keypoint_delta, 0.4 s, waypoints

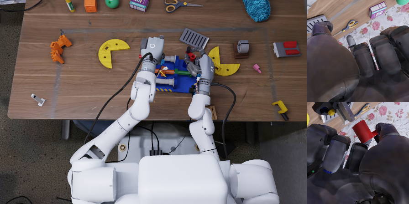R 155 1129 570, -55 49 68, -78 1 -63, 14, tips -53 -157 226, -52 -177 227, -25 -142 130, -7 -151 124, 12 -154 121. L 34 1102 578, 6 90 42, -18 -41 90, 35, tips -55 143 227, -55 188 228, -20 146 129, -1 148 123, 18 153 118. Camera 1279, 0 96 29, 100 0 0

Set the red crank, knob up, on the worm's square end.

R505502499490501491511500508 L499500500499497505502501497t500501500i500500500
